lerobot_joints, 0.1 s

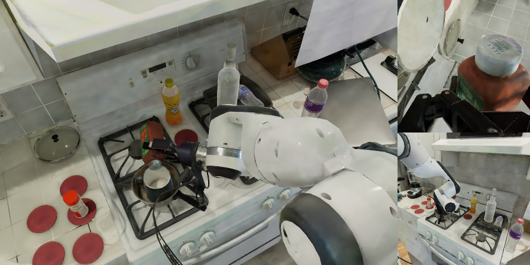R joints 10 6 8 -138 120 129 -74, 540 310 191, 45 85 -26, -13 35 93, 71. Camera -4 260 959, 60 -11 -79, -18 -98 0
{"j1.pos": 9.6, "j2.pos": 5.9, "j3.pos": 7.7, "j4.pos": -138.3, "j5.pos": 120.1, "j6.pos": 128.9, "j7.pos": -74.0, "grip.pos": 83}

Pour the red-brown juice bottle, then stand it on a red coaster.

{"j1.pos": 9.6, "j2.pos": 6.3, "j3.pos": 7.7, "j4.pos": -138.0, "j5.pos": 120.0, "j6.pos": 128.9, "j7.pos": -73.9, "grip.pos": 37}
